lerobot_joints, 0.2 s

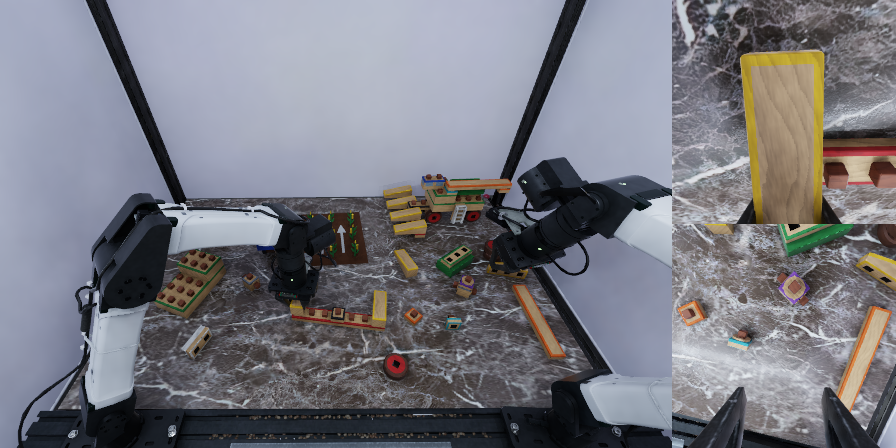R joints 19 64 65 -66 1 1, 241 -328 200, 39 11 -91, 27 -96 0, 43. L joints -52 119 91 -63 0 -41, 250 101 49, -1 0 -100, -14 -99 0, 31. Camera -179 3 660, 76 1 -65, 0 -100 -1
{"right_j1.pos": 19.4, "right_j2.pos": 64.3, "right_j3.pos": 64.7, "right_j4.pos": -66.4, "right_j5.pos": 1.3, "right_j6.pos": 1.0, "right_grip.pos": 45, "left_j1.pos": -51.8, "left_j2.pos": 118.9, "left_j3.pos": 91.0, "left_j4.pos": -62.9, "left_j5.pos": -0.2, "left_j6.pos": -41.3, "left_grip.pos": 33}

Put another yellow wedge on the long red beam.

{"right_j1.pos": 19.4, "right_j2.pos": 64.3, "right_j3.pos": 64.7, "right_j4.pos": -66.4, "right_j5.pos": 1.3, "right_j6.pos": 1.0, "right_grip.pos": 46, "left_j1.pos": -51.9, "left_j2.pos": 119.1, "left_j3.pos": 90.6, "left_j4.pos": -62.2, "left_j5.pos": -0.4, "left_j6.pos": -41.4, "left_grip.pos": 0}
